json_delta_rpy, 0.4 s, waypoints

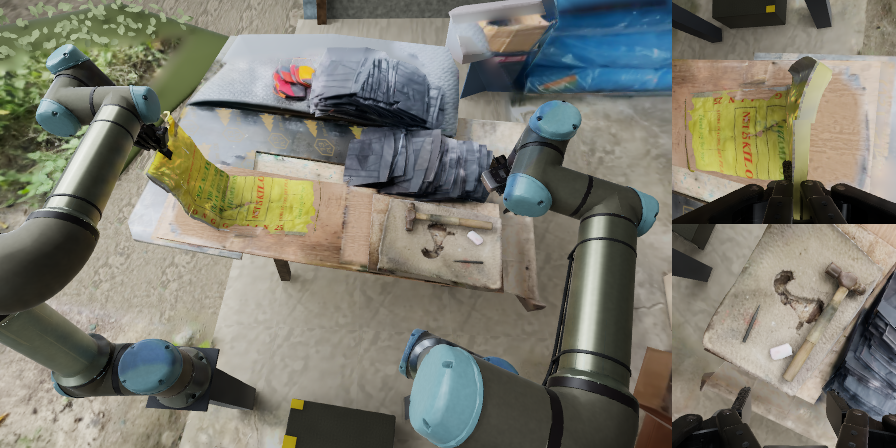R 421 -422 319, 15 -10 -98, 91 40 9, 64. L 546 471 285, -1 -33 -94, 3 94 -33, 3. Camera -106 -37 1087, 49 2 -87, 5 -100 0

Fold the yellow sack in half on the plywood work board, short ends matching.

{"right": {"position": {"x": 17.4, "y": 8.1, "z": -39.6}, "rotation": {"roll": 5.0, "pitch": 6.9, "yaw": -25.0}, "grip": 0.60}, "left": {"position": {"x": -4.9, "y": -128.7, "z": 11.8}, "rotation": {"roll": 26.5, "pitch": -0.7, "yaw": -0.5}, "grip": 0.00}}
